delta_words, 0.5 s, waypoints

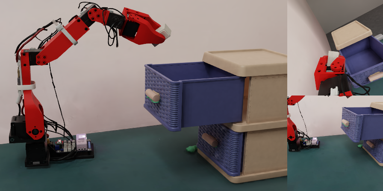R 20 84 647, 93 30 22, 9 39 -92, 21. Camera 287, 0 27 96, 100 0 0

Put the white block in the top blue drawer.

R right 52 down 27 near 77 tipnear 1 cw 21 tipleft 1 close 21
